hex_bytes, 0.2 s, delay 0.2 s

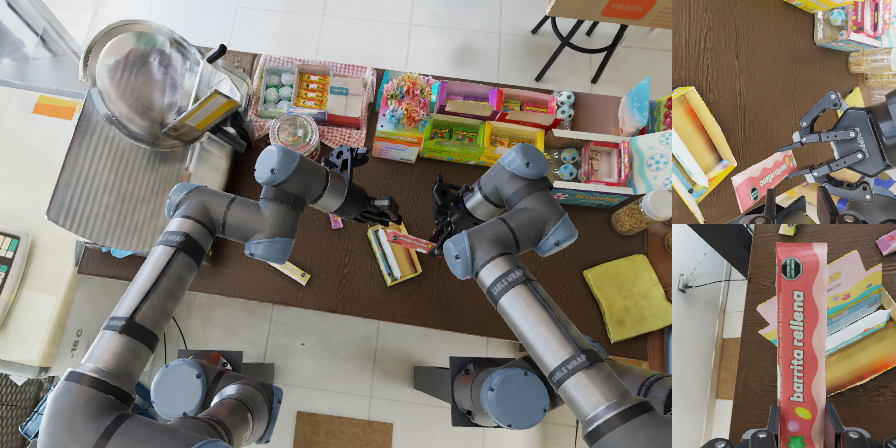R 205 1035 246, -40 87 -30, 7 35 93, 32. L 101 934 280, 70 71 -10, 70 -71 -10, 31. Camera 1203, -1 96 28, 100 1 0

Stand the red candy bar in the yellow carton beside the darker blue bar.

8507B47EB8278B49A1FF6800800800800800800A36
